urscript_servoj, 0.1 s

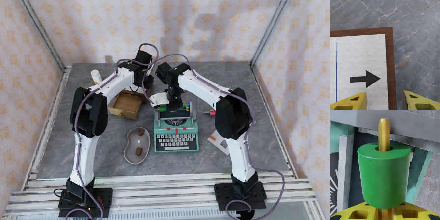R joints 35 123 109 -69 0 -66, 360 -45 110, 9 8 -99, 98 19 10, 9. L joints -23 126 108 -39 -6 -4, 506 72 120, 52 -14 -84, -34 -94 -5, 27. Camera -161 14 866, 56 -3 -83, -4 -100 1
servoj([0.6154, 2.1395, 1.8975, -1.2040, -0.0033, -1.1505]) # right
rq_move(230) # right
servoj([-0.4087, 2.1996, 1.8896, -0.6874, -0.1019, -0.0726]) # left
rq_move(182) # left

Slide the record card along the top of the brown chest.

servoj([0.6004, 2.1669, 1.8846, -1.2569, 0.0075, -1.1485]) # right
rq_move(255) # right
servoj([-0.4149, 2.2422, 1.8928, -0.6164, -0.1690, -0.0771]) # left
rq_move(185) # left
